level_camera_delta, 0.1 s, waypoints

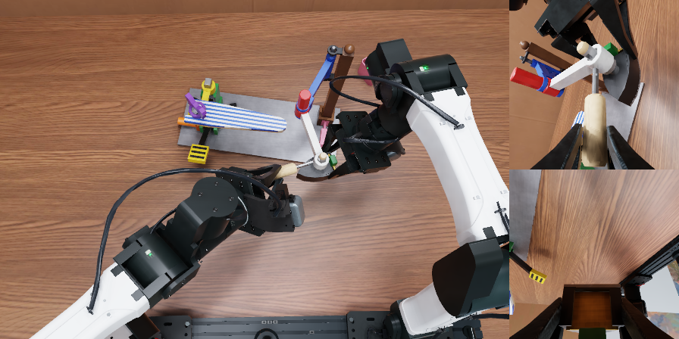R 135 703 253, -49 85 -17, 32 0 -95, 40. L 34 659 215, 64 42 64, 21 70 -68, 16. Camera 912, 0 95 33, 100 0 0

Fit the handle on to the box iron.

R501500501500500500460 L503493501501500498484
